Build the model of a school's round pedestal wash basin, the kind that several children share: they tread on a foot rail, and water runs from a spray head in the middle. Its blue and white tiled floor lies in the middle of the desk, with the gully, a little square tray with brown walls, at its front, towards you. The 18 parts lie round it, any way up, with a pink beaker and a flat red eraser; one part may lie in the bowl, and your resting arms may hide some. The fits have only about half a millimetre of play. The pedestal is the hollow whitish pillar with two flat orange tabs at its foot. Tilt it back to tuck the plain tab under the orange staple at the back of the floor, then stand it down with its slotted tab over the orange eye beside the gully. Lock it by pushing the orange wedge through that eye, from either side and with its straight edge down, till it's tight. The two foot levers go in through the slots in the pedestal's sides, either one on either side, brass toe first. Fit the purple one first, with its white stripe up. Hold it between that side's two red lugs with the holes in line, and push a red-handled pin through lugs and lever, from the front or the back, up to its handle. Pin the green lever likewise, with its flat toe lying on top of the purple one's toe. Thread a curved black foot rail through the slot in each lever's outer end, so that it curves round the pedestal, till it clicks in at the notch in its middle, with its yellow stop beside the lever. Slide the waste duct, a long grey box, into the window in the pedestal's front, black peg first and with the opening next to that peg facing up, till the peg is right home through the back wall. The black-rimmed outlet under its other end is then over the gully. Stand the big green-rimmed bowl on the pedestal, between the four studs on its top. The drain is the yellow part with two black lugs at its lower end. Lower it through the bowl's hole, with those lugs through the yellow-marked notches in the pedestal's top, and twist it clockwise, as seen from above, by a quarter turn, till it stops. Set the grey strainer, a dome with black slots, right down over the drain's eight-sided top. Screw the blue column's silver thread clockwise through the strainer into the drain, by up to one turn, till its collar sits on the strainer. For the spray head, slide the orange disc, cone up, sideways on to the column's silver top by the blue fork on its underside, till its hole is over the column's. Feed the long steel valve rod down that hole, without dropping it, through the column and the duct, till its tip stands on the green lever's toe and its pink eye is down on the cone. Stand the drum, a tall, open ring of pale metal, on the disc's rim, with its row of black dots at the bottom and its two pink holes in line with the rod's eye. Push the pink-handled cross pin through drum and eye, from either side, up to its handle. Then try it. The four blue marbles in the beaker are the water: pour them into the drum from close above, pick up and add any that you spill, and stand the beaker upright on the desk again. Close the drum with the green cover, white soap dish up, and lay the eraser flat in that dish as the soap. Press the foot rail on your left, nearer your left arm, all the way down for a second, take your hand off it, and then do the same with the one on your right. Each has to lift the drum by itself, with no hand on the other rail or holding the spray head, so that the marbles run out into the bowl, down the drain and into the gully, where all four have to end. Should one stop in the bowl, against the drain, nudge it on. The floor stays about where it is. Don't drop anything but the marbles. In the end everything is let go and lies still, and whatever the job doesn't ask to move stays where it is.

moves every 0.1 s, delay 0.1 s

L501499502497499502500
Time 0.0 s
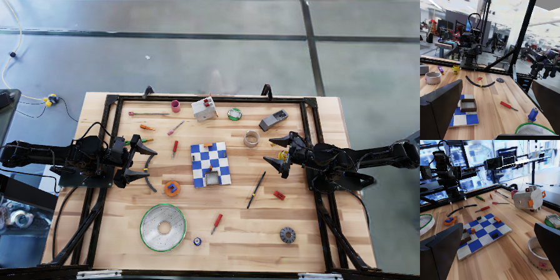C565 R555716341407516533536518592080 L455702320599496485484479404080

L503498504493499503500
L505497507488498505500
L507497511484496507500
L507496511482496508500
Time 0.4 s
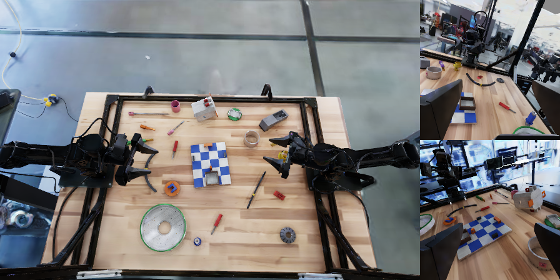C565 R555716341407516533536518592080 L457701323599501489489465407080

L508496512482495507500
L508498511482495507500
L508497511482495507500
L509498512482495506500
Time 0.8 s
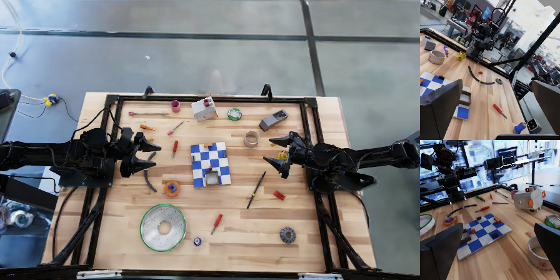C565 R555716341407516533536518592080 L460699328599509495501443418080

L509498513482494506500
L509499513482494506500
L509499513482494506500
L509500514482493505500
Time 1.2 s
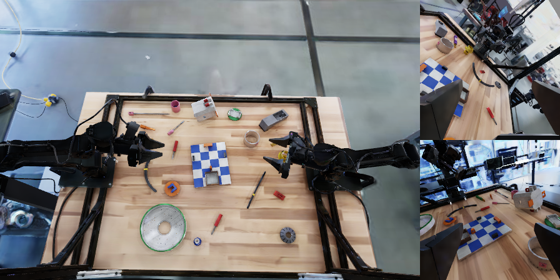C565 R555716341407516533536518592080 L464699333598517500513425435080

L509500514482493505500
L510501515482493505500
L510501515482492505500
L509502515482492504500
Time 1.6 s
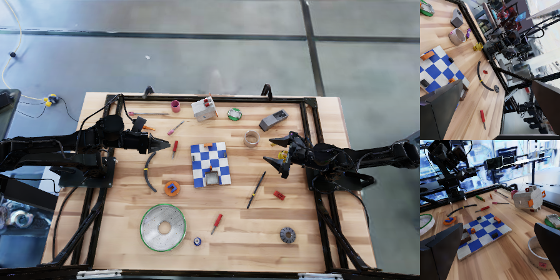C565 R555716341407516533536518592080 L468700339596527504526413457080

L509502516482492504500
L509503517482492504500
L509502516482491503500
L509504517483491503500
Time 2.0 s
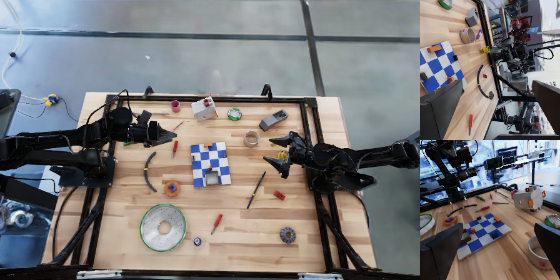C565 R555716341407516533536518592080 L472701346594534508535408483080

L509505517482491503500
L508505517482491503500
L508504517483490503500
L508505518483490502500
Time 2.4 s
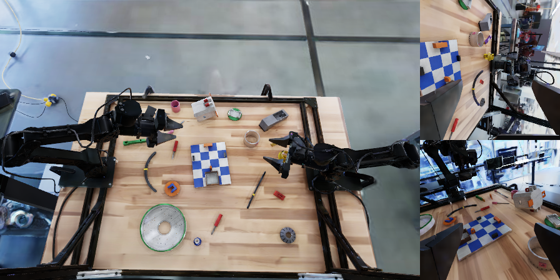C565 R555716341407516533536518591080 L476703353590541512540409510080

L508506519483490502500
L507507519482490502500
L507506519483490502500
L506507519483489502500
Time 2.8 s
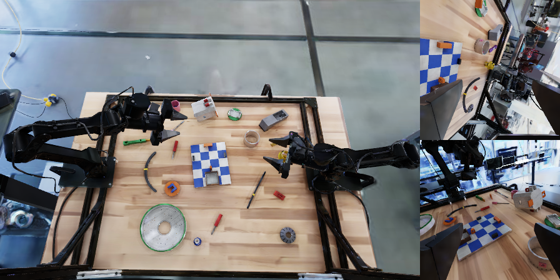C565 R555716341407516533536518591080 L479706361587547515540416537080

L506508520483489501500
L506509520483489501500
L506509519483489501500
L505509520484488501500
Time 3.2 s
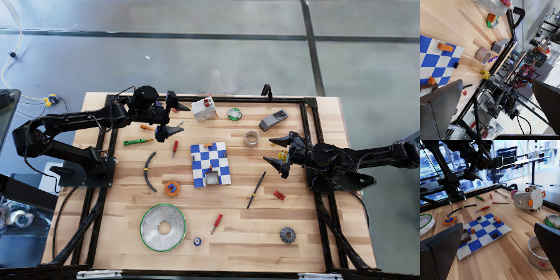C565 R555716341407516533536518591080 L481709369583553517534428560080

L504509520484488501500
L503511521484488501500
L503511521484488500500
L503512521484488500500
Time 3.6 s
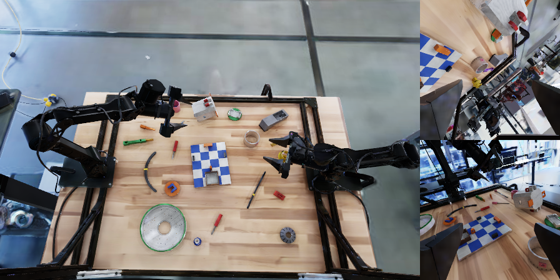C565 R555716341407516533536518591080 L483714377579559519523444579080

L503511520484488500500
L502512521484487500500
L501514521484487500500
L500514521485487500500
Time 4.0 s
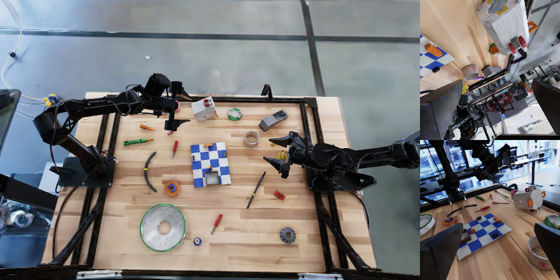C565 R555716341407516533536518591080 L484719386575563520507462592080

L500514521485487500500
L500513519485488500500
L499513518486488500500
L499508511492493500500
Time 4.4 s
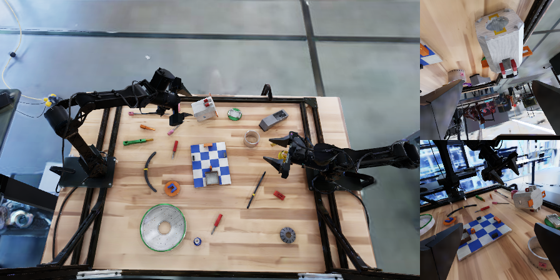C565 R555716341407516533536518591080 L483724393571568520491481598080

L500507509494494499500
L499508509493494500500
L500506508494495500500
L499505507495495500500
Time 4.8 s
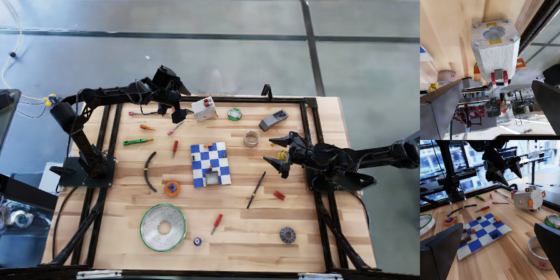C565 R555716341407516533536518591080 L483727397569570520482490598080

L499505505496496499500
L499504505496496499500
L499504504497498500500
L500504503497498500500
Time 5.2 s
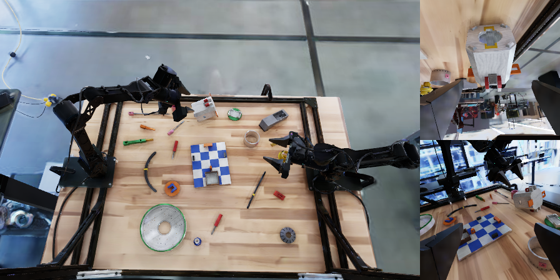C565 R555716341407516533536518591080 L483729399568570520478494597080

L500503503497498500500
L499503503497497500500
L499503503497497500500
L500502501
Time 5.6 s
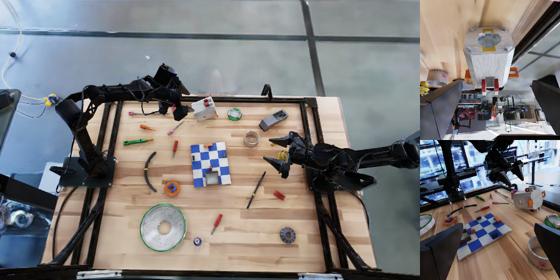C565 R555716341407516533536518591080 L483730400568571520474498597080

hold
hold
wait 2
R496504501499500497500 L503504500
R492508503498501494500 L507507499499500500500
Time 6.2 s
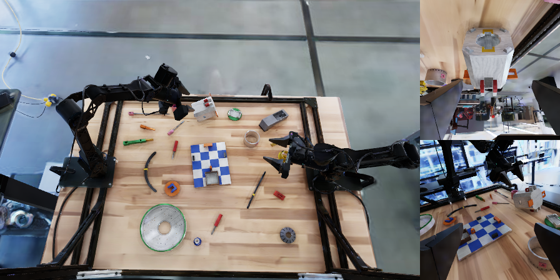C565 R555716341407517534537518591080 L483731400567571519474498596080

R490509503497501493500 L509508498498501500500
R490510504497501492500 L509509499
R491511504497502492500 L509508499
R490510504497502492500 L509508500499499500500
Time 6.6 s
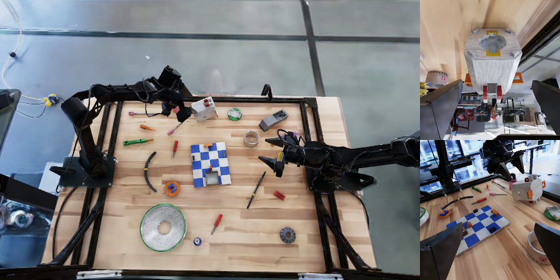C565 R551720343410529534540518590080 L486734400567572518475500597080

R493507502497501494500 L506504500
R493507504497501495500 L505505501
R492510503497501493500 L506505502
R490510504497501492500 L507506503
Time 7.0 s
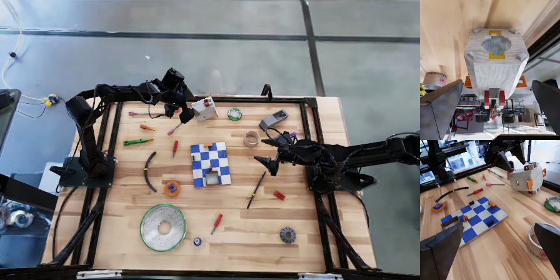C565 R548724344414538534543519588080 L489737400567572518474501597080

R490511503497501492500 L508506503
R493508503498501494500 L506504502
R492507503498501494500 L505505502
R491509503497501494500 L506505502
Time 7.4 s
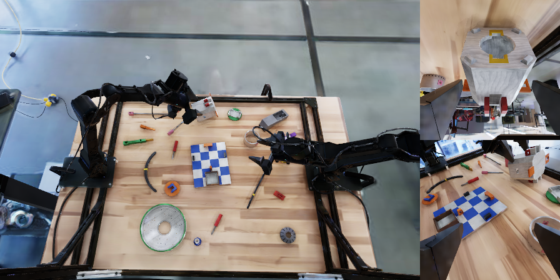C565 R545729346420549534547517587080 L491739400567572517474501597080

R491509503497501493500 L507506502
R493508503497501494500 L506505501
R493506503498501495500 L505504502
R494507502498501495500 L505504503
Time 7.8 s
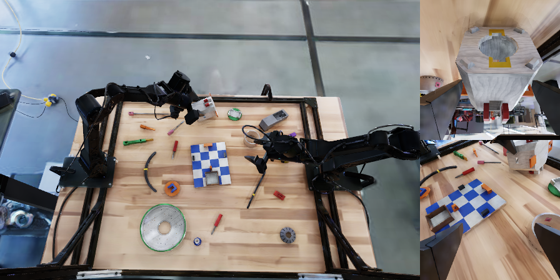C565 R542732347424557533549517585080 L493741401567572518474501597080

R494506502498501495500 L505505502
R495506503498501496500 L504504501
R497503502 L503502501
R497503501499500498500 L503502501
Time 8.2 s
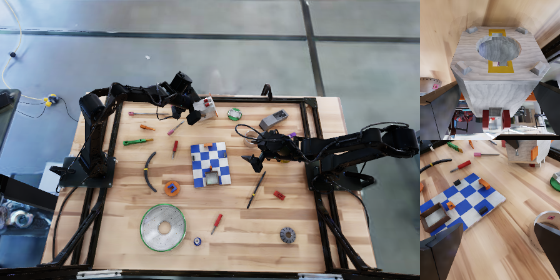C565 R540734348428562532551516584080 L495743402567572518474501597080

R496504501499500497500 L503503501
R496504501499500497500 L503503501
R496503501499501497500 L503503501
R498503501 L503502501
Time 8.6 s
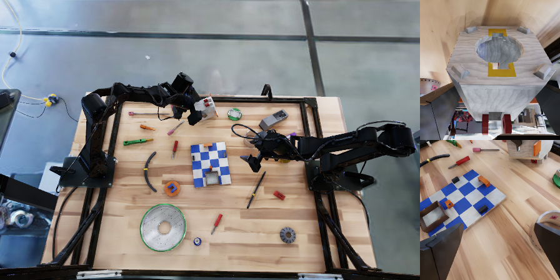C565 R538736348430565531552516584080 L496744402567572518474501597080

R497502502499500498500 L503502501
R497503501499500497500 L503503501
R496503501 L503504501
R497503501500500498500 L503502500
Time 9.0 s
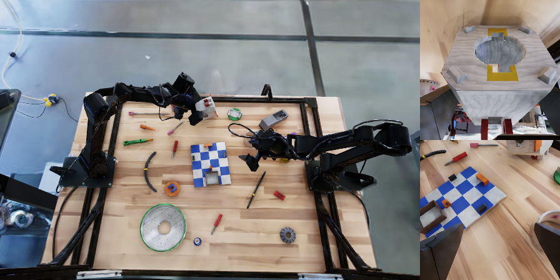C565 R537737348433568530553515584080 L497745402567572518474501597080

R498502501 L503502501
L503502502
L504503501
L503503501
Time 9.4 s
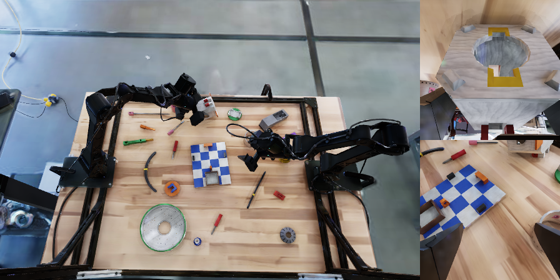C565 R537738349434568530553515583080 L498746403567572518474501597080

L504503500
L503501501
L501501501500500500460
L500499501500500499460
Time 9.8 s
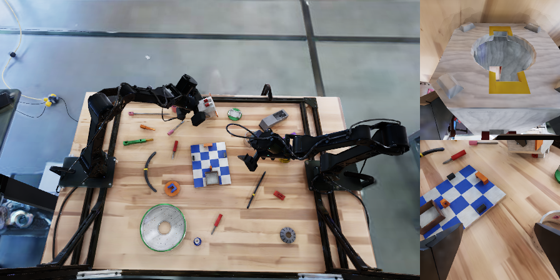C565 R537738349433568530553515583080 L499747403567572518474501597074

L500499500500500500460
L500500499500501500460
L500500500500500500460
hold
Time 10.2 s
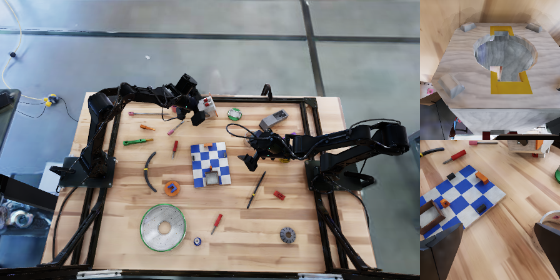C565 R537738349433568530553515583080 L499747403567572517474501597074

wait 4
L500495500
L500489500
L500478500502502500490
L502471498504503500490
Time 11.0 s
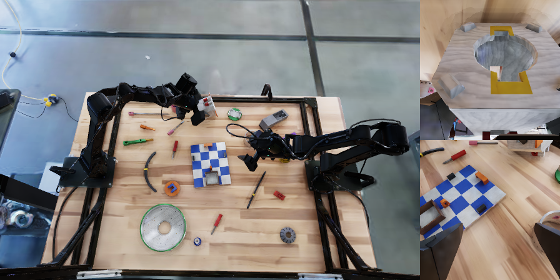C565 R537738349433568530553515583080 L499744403567573517474501597074

L503477494509507500490
L504487490513511500490
L504494489515513501490
L504495489516513501490
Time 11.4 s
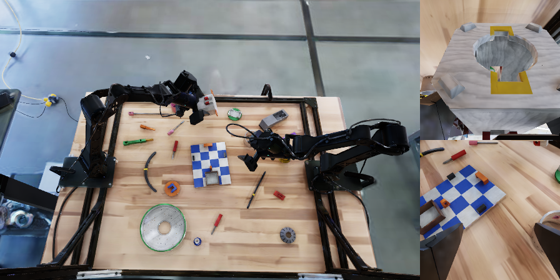C565 R537738349433568530553515583080 L500738399569570519488486598074

L504495488516512501490
L503495488515512502490
L503495488515513502490
L504495489516513502490
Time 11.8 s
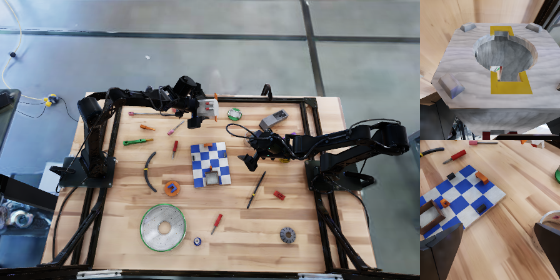C565 R537738349433568530553515583080 L501736395571567520506466594074

L504495489515513502490
L504495488515512502490
L503496488515512502490
L503496489516512502490
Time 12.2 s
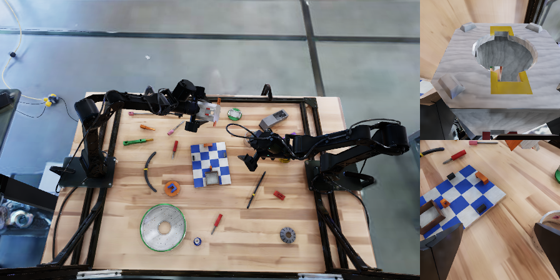C565 R537738349433568530553515583080 L503735390573565521522448582074

L503496488516513502490
L503495488515513502490
L503496488515513502490
L503496488515512501490
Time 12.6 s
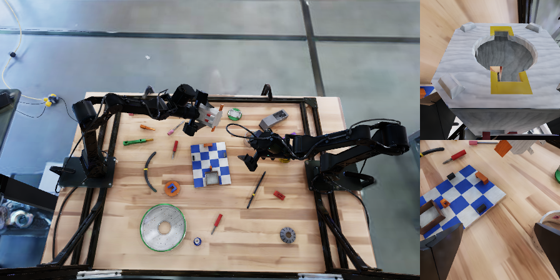C565 R537738349433568530553515583080 L504734385576562520537433564074

L503497488516512502490
L502497487516512502490
L502496488516512502490
L502497488515513502490
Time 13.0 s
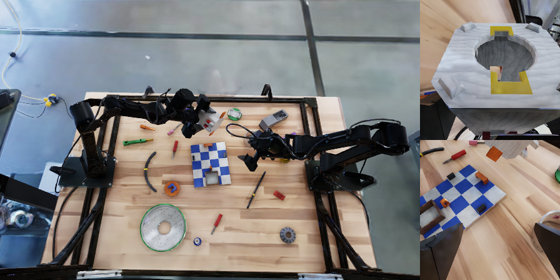C565 R537738349433568530553515583080 L504733380578559520548423541074

L502497488515513502490
L503496487516512501490
L502497488516512501490
L502498488516512502490
